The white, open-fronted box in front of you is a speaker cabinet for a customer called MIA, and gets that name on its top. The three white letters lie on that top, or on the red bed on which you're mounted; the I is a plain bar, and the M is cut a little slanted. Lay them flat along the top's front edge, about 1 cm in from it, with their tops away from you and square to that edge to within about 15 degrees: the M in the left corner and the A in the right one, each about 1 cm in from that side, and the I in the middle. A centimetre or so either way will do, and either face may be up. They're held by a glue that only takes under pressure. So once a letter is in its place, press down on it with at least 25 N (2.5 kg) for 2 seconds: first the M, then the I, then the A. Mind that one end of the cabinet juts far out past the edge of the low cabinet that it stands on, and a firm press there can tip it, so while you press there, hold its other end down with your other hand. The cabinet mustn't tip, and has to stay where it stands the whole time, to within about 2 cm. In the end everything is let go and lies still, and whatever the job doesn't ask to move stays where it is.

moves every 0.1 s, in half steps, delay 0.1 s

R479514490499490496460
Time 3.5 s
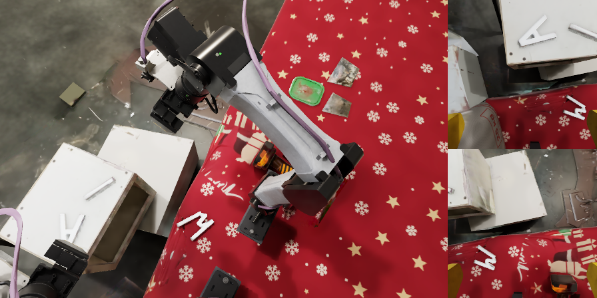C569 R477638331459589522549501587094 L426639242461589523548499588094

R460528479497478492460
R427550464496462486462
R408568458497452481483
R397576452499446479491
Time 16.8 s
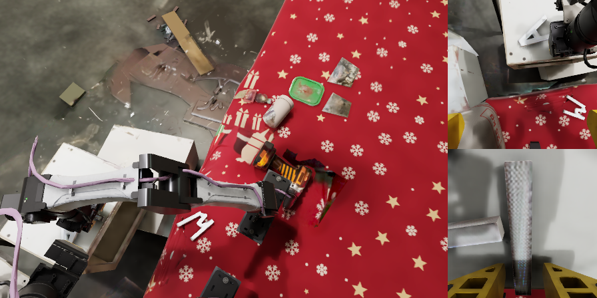C569 R416696277500600499540501592028 L426639242461589523548499588094

R509418558499514517500 L484528523498466489460
R522436588499522510472 L474544534497450485460
R529458603501526504472 L464554533496436483477
R535476601500528500490 L459556529496428483486
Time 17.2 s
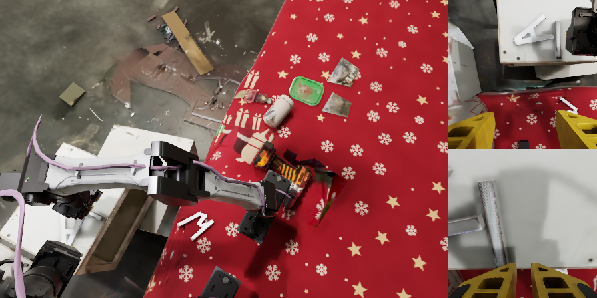C569 R417687287494600499547503588005 L425643247464592518538496592041

R535482594500526500500 L461552528497424485500
R531498580499524503500 L460548526500422486500
R524510570501522504500 L461540528502422489500
R512514547500518507500 L462536530503422491500
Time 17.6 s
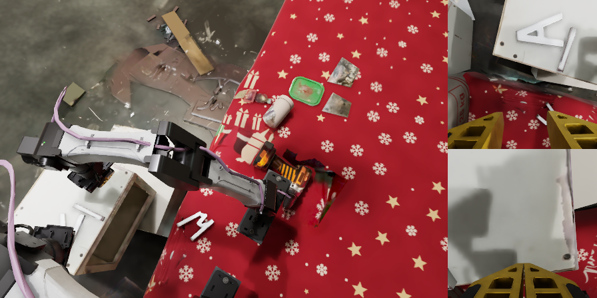C569 R422689301499600500558501582000 L421652253472596507511496599033

R498510530502512511500 L466538529503424491500
R490494514502508513500 L470540531504424488500
R488484508502504513500 L474544529506424487500
R488476503502504513500 L475544528507424486500
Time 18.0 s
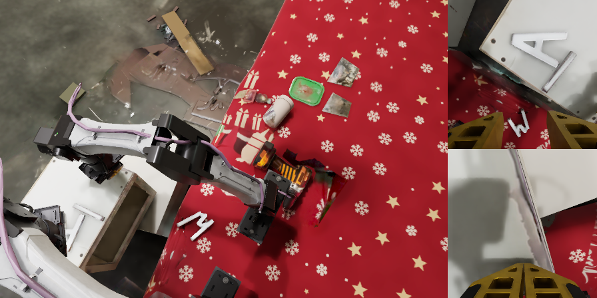C569 R425695308501600499564500577000 L414660261478597500472493596033

R490474499502502511500 L478548529507426486500
R493474500501502509500 L479548530510428486500
R494474499501502509500 L482550535512428485500
R494474499501502509500 L482552535515428486500
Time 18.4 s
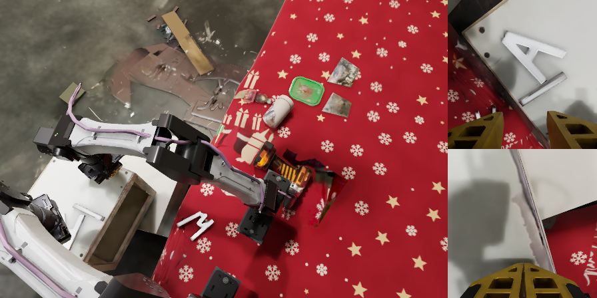C569 R425695308500600499564501577000 L409668267484599498440492580033

R494478499501502509500 L481554536516428487500
R497490499 L484554534515432490500
L485550531514436493500
R502510499 L489546524513444494500
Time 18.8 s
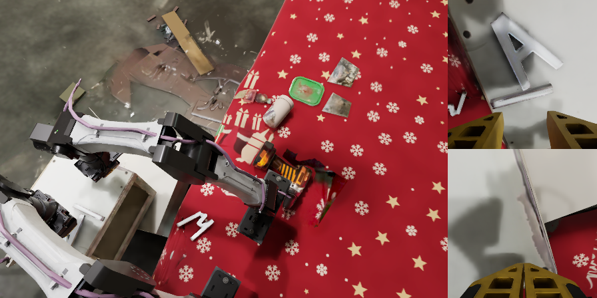C569 R424691309495600500565503576000 L406676272490599502417490556033

R502508499 L495548518512450492500
R502508499 L501548509509460492500
R501508497 L502544506505468492500
R501506497 L502536503503476493500
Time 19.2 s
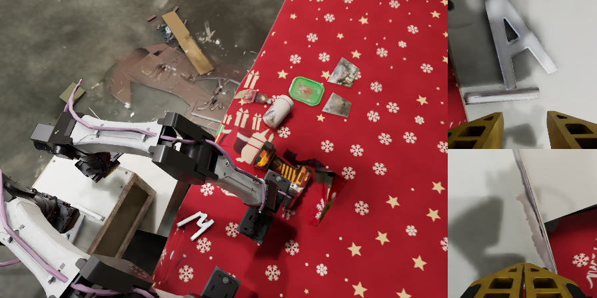C569 R424691308495600500565503576000 L404681276489599506407488535033

R502506499 L503528501501482494500
R500506500 L506524498500488493500
R500506500 L509520496497494492500
R499504498 L509516496496496493500
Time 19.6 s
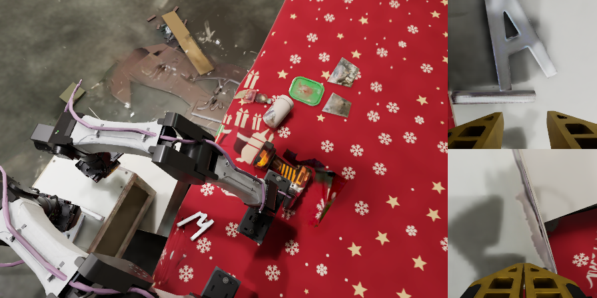C569 R424691308495600500565503576000 L403683277488599508405486527033

R499504498 L510516493495498492500
R500504500 L511516491495498492500
R500504500 L511516491495498492500
R500504500 L512510492496500493500
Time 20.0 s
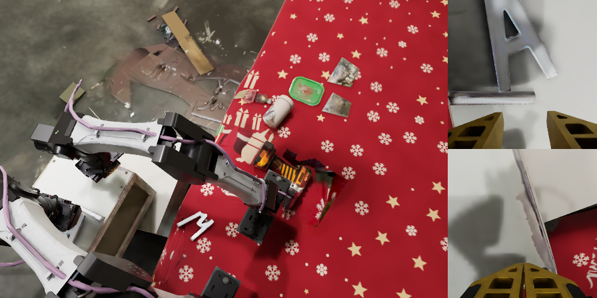C569 R424691308495600500565503576000 L403685277489599508404487526033

R499504498 L510504493
R500504500 L507502496
R500504500 L505502497
hold
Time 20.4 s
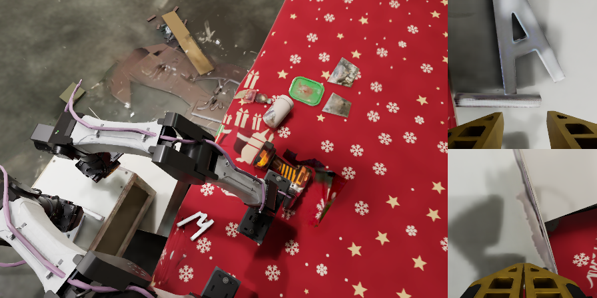C569 R424691308495600500565503576000 L404685276491599507404489526033

R500504500
hold
hold
hold
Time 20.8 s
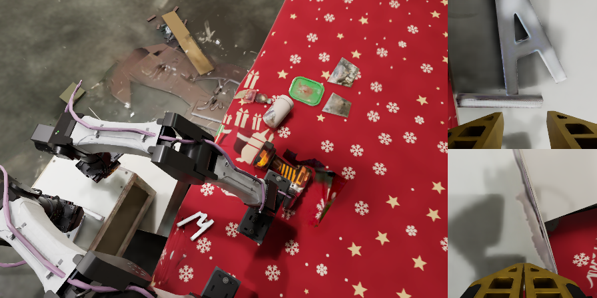C569 R424692308495600500565503576000 L404685276492599506404490526033

hold
R500512500499500496500
R500526500498500494500
R500530500499500491500
R498524501498500494500
R498514501 L505522492497498495500
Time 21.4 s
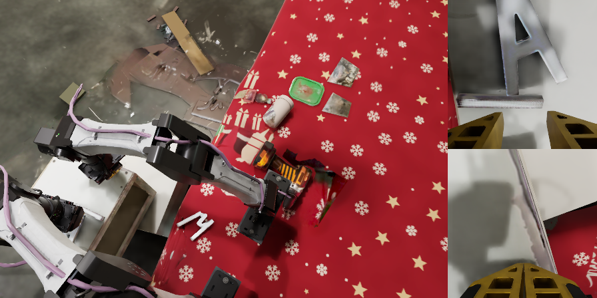C569 R424696308499600499565501576000 L404686276492599506404490526033

R497508502499500498500 L512542485492496488500
R496514501 L511554488491496487500
R496522501499498496500 L503554493491498487500
R497530499498498494500 L498540497495498492500
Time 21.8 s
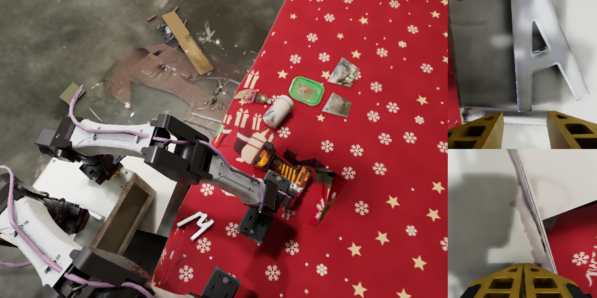C569 R425697308501600499565500576000 L407692275498600502404498526033

R497538499499500491500 L494528499497498495500
R500546500498500489500 L493512500
R500554500498500489500 L491506501
R500554500498500489500 L491502501
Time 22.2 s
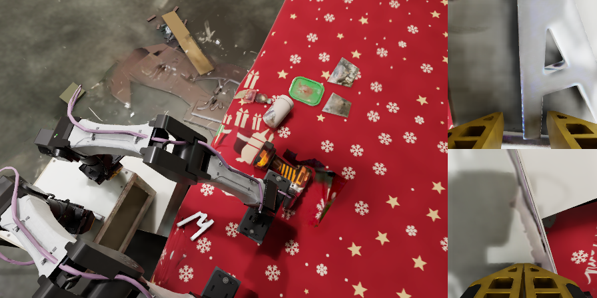C569 R425697308502600499565499576000 L407697274503600499404503526033

R500554500499500491500 L491500501
R500554500499500491500 L493500500
R500554500497500492500 L493500500
R500554500497500492500 L493500500
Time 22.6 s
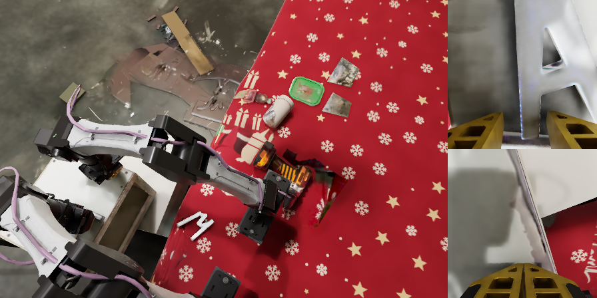C569 R425697308503600499565499576000 L407697274502600499404502526033

R500554500497500492500 L493500500
R500554500499500491500 L494500499
R500554500499500491500
R500554500499500491500
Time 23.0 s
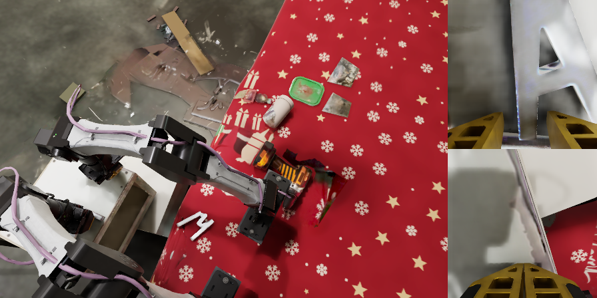C569 R425697308503600499565499576000 L407698274502600500404502526033

R500554500497500492500
R500554500497500492500
R500554500498500494500
R500554500500500493500 L500504500499500498500
R500554500500500493500 L500508500
R500554500497500492500 L500510500498500497500
R500554500497500492500 L500500500500500500500
R500554500497500492500
R500554500500500493500
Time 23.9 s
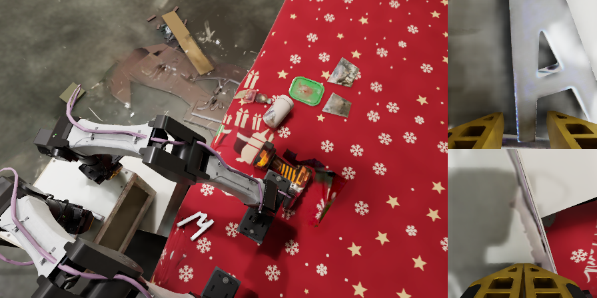C569 R425697308503600499565499576000 L406698274502600500403502526033

R500554500500500493500
R500554500500500493500 L500500500500500500468
R500554500497500492500 L500498500500500500468
R501554502497500492500 L502498499500500500488
R501554502497500492500 L502498499500500500489
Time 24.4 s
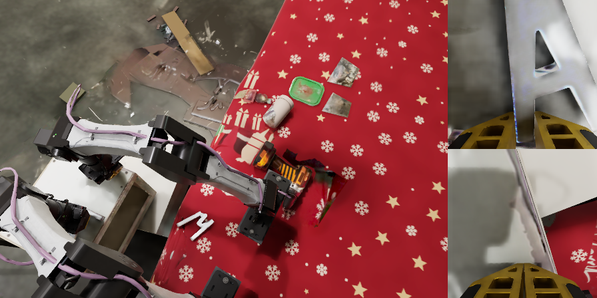C569 R425697308503600499565499576000 L406698274502600500403502526012

R500554500500500493500 L502498499500500500489
R500554500500498493500 L502498499500500500489
R500554500500500493500 L502488499500504500490
R501554502497500492500 L503478501500508500490
R501518502498500494500 L503462501500516500490
R500482500498500494500 L504446502500522500490
R519446507502498496500 L507440507500538500490
R537412516504496502500 L514442510498550501490
R562404522506494506500 L524454515497562499490
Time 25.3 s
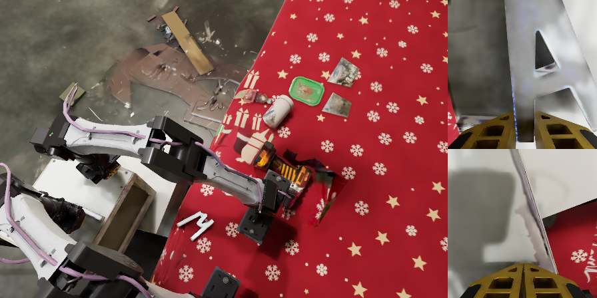C569 R423697309503600498565499576000 L405693275501600500405501532012

R572394530509494511500 L528460517497568499490
R573404531510494512500 L532462527498574501490
R561424532512492514500 L531464530499576503490
R556446530512492511500 L529466529501576504490
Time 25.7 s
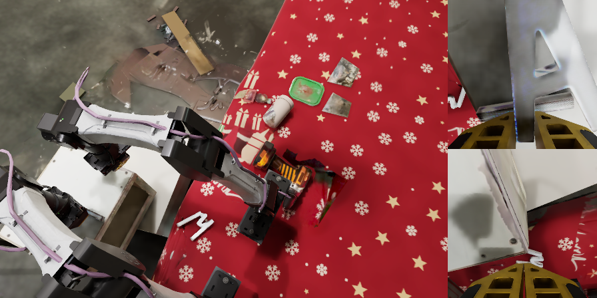C569 R434685312501600500565499576000 L409690277503600499420503560012

R554456532512492511500 L529468529502576506490
R551454534512492514500 L527468530503576508490
R551450534513490516500 L529468529503576508490
R549448535514490517500 L529470529503576508490
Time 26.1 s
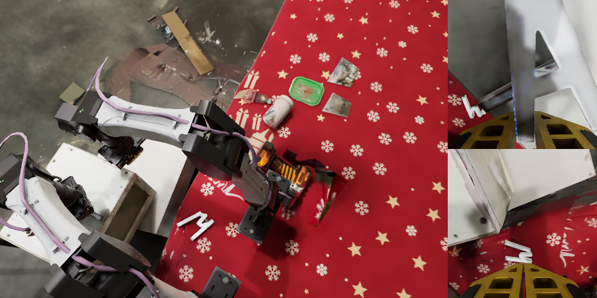C569 R443682315499600501564499577000 L414690282504600498445504584013

R550452532514490517500 L526472529504576509490
R551456531513490516500 L526476529504576509490
R552456533513492516500 L524478530505576508490
R552456533514492515500 L521480532507576510490
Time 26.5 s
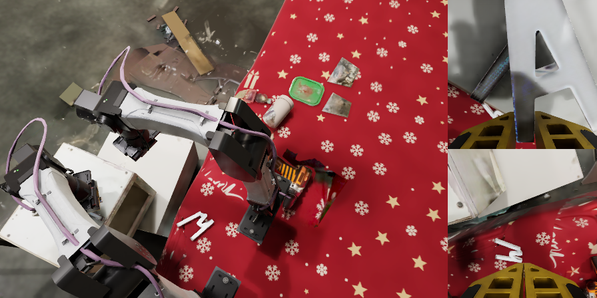C569 R452678319494600504562500578000 L419690286504600497477504597013

R551458531514490515500 L517482534508576512490
R553458530514490515500 L517486534509576511490
R553460530513490513500 L516486535509578511490
R549462528512490514500 L511488531509574511490
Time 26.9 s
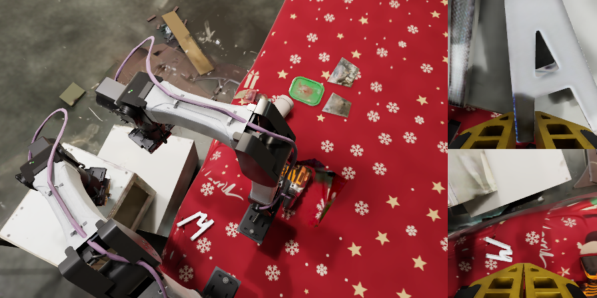C569 R460674324490599507561501579000 L423693290504600497511503599013

R545464525510490512500 L510490529509570511490
R538468518510490512500 L505494523509560511490
R533470514509490511500 L501494521511554510490
R525474510507490510500 L498490518511544510490
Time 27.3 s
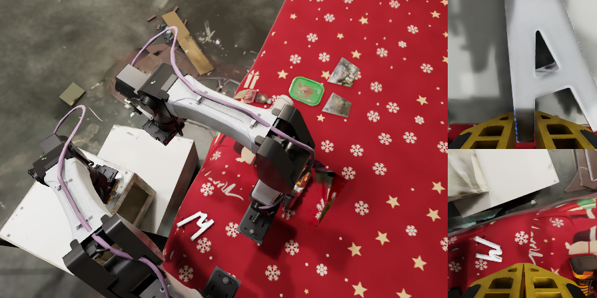C569 R468671328486599510560500580000 L426696292504600497540501592013

R520476509507492510500 L494484520512538511490
R515478505505492508500 L496484519511530510490
R513480501505494508500 L498484518510524508490
R507480500505494508500 L499482517509518506490
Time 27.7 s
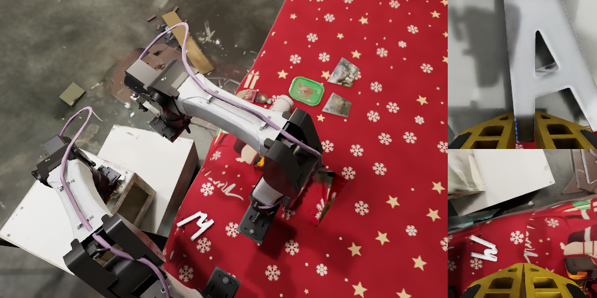C569 R471670329485598511559500581000 L425697292502600498553501585013

R506482498504496507500 L499482517509514506490
R503482498504496507500 L501482516509512506490
R502482499504496507500 L501482516509510506490
R502482499504496507500 L501480516508508505490
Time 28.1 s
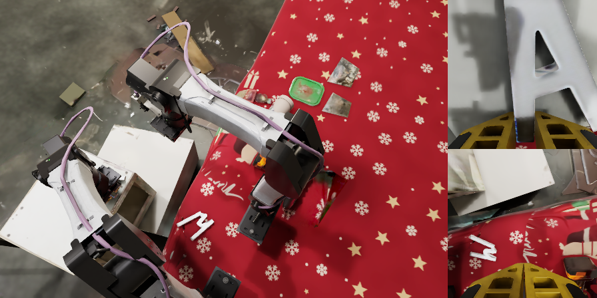C569 R471670329484598511558500581000 L425697293501600498555501583013

R502484499504498507500 L501480516508508505490
R502490499 L500480512507504503490
L495482508505502504490
L495488503
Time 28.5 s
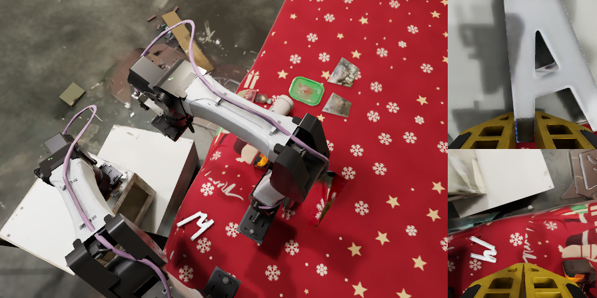C569 R471667329481597513557500582000 L425696294500600500559500581013

R499504503 L497494502
L497498502
L497498502
L497498502
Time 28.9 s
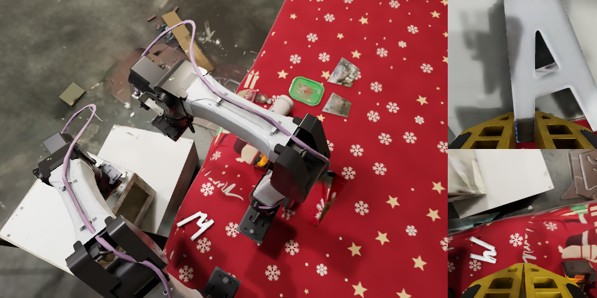C569 R471667329481597513557500582000 L425695294499600501559500581013

hold
hold
hold
hold
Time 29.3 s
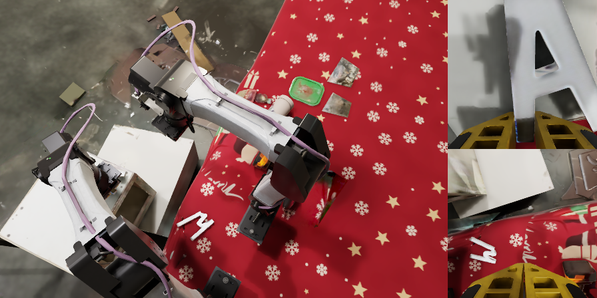C569 R471667329481597513557500582000 L425695295499600502559499581013

L503508501
L504512502
L506518506498498497490
L507522507
L506522506495498496490
L504522502
L501522502495498496518
L502526499495498496518
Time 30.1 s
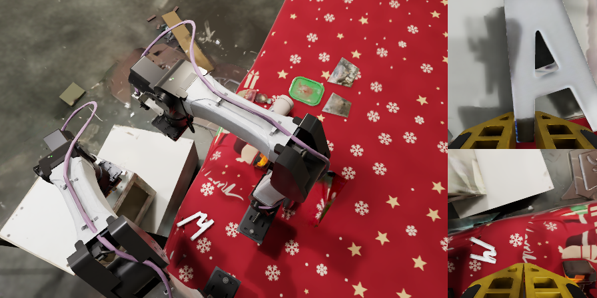C569 R471667329481597513557500582000 L425694296498600502559499580013

L503526498495498496515
L503526498494498494500
L503524498497498495500
L503518498
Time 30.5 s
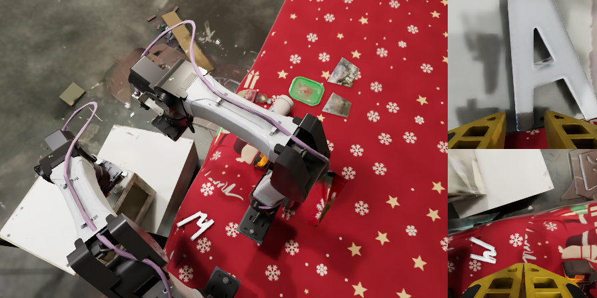C569 R471667329481597513557500582000 L425696296499600501559500581029

L502506499
hold
L502502496
L504502495
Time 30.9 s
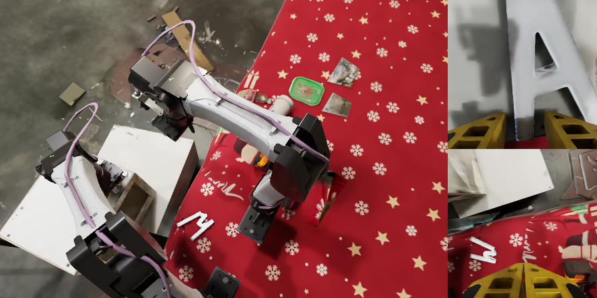C569 R471667329481597513557500582000 L425697296500600501559500581029

L503502498
L503498498
hold
hold
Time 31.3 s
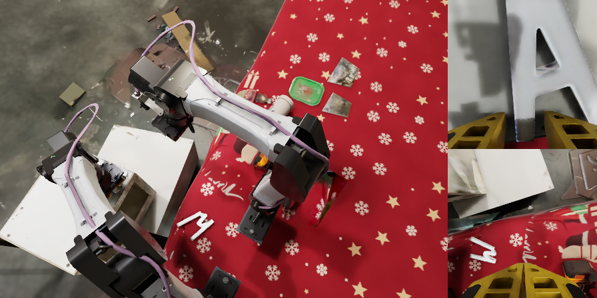C569 R471667329481597513557500582000 L426698296500600500559500581029

L500474500505500504500
L500450500508500509500
L500432500512500511500
L497416502517500515500
L523428487513518513500
L552448473505534508500
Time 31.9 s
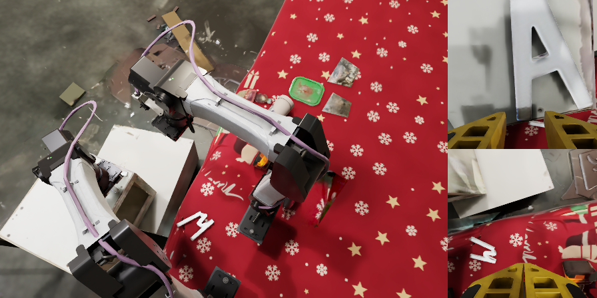C569 R471667329481597513557500582000 L426691296496600506559498581029

L577470461499552506511
L585480461500564507511
L582492461500568507506
L577500464502570511500
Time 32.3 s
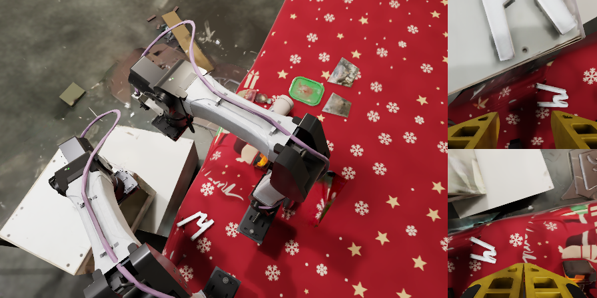C569 R471667329481597513557500582000 L439688288497600504575499566039

L567516471504570509500
L563530473505572511500
L555542478505572511500
L550550484506572513500
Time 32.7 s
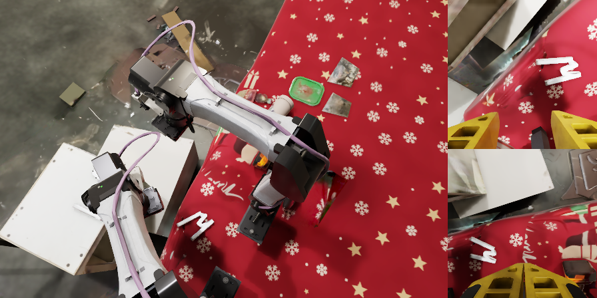C569 R471667329481597513557500582000 L453693280499600503593500537039

L542556492509572513500
L537562495509572513500
L532566498512570514500
L530566502512570514500
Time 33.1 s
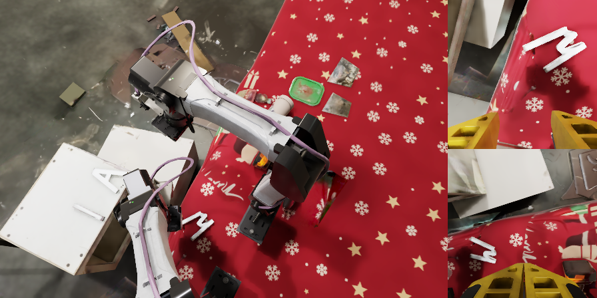C569 R471667329481597513557500582000 L464705273499600502600500504039

L527568504514572515500
L524570508514572515500
L524572511516572513500
L523576514516572513500
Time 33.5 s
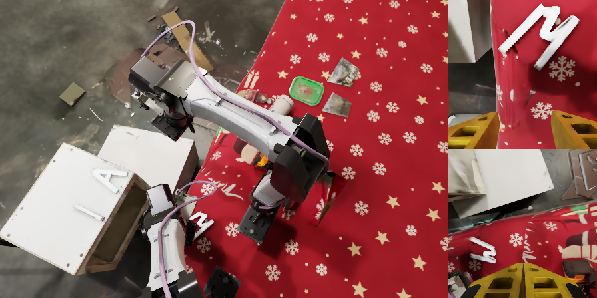C569 R471667329481597513557500582000 L472719268499600504595502470039

L519578514515568512500
L515574516515564512500
L506562524515556512500
L501554531517550511500
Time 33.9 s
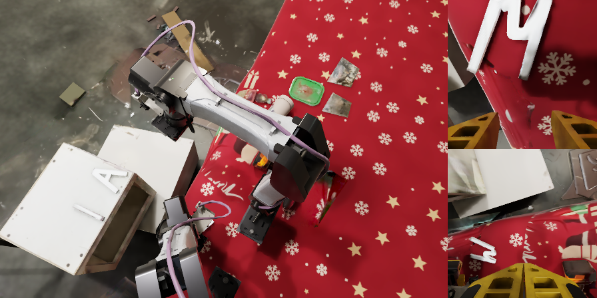C569 R471667329481597513557500582000 L478732264498600505581504442039

L497542533517540511500
L497534528515532509500
L496522527514526507500
L495514525510520505500
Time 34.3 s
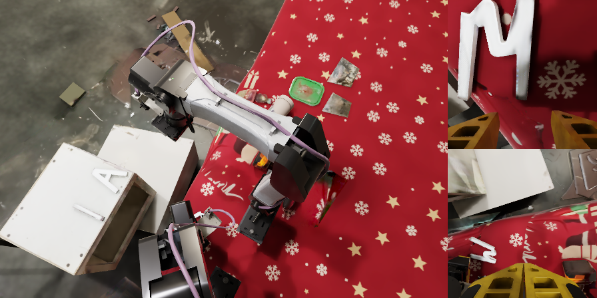C569 R471667329481597513557500582000 L479739265497600509570508429039

L494506520508514505500
L497504517505510504500
L498502511504506502500
L498502508
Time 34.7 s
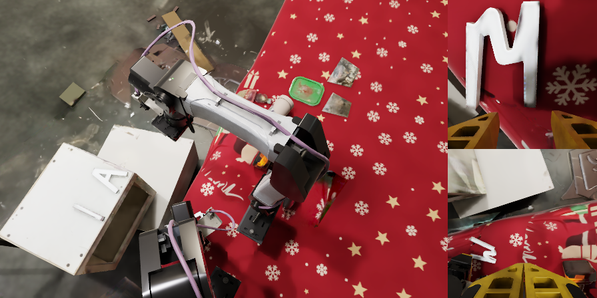C569 R471667329481597513557500582000 L479740267496599513565512425039

L499502506
L499502503
hold
hold
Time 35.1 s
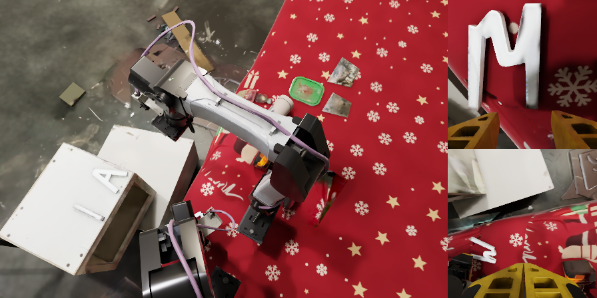C569 R471667329481597513557500582000 L479741268496599514565513425039

hold
hold
L504510502496500498500
L508522502491498497500
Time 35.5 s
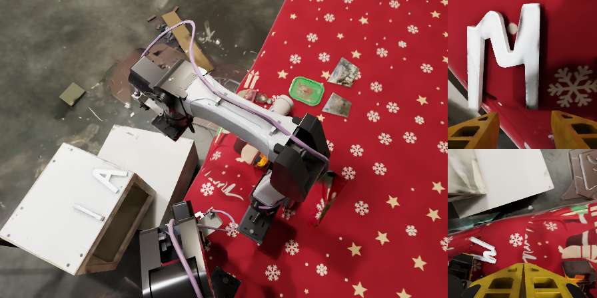C569 R471667329481597513557500582000 L479741268496599513564513424040

L507534503488498496500
L504538502485498495500
L499534503488496496500
L499528503491496497500
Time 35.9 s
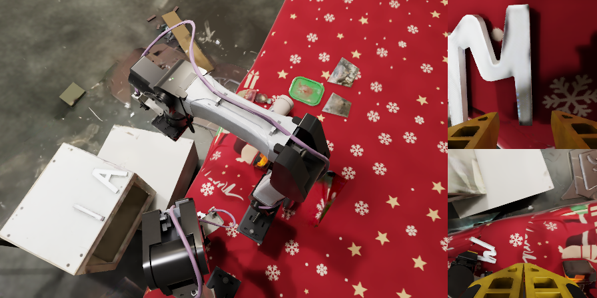C569 R471667329481597513557500582000 L480746267498600507563506422040

L498518501494496499500
L500512500496496498500
L500506500
hold
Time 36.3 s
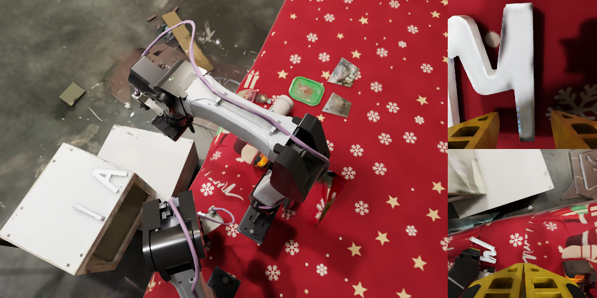C569 R471667329481597513557500582000 L480750268499600503563503422040

hold
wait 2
L502506499497496499500
L501510497
L501512497494498499500
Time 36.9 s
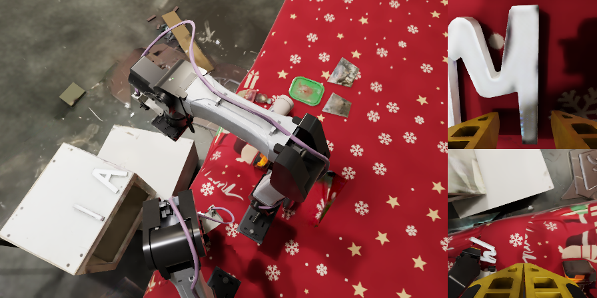C569 R471667329481597513557500582000 L480750268499600503563503423040

L501510497
L500500500500500500500
L500500500
L500498500
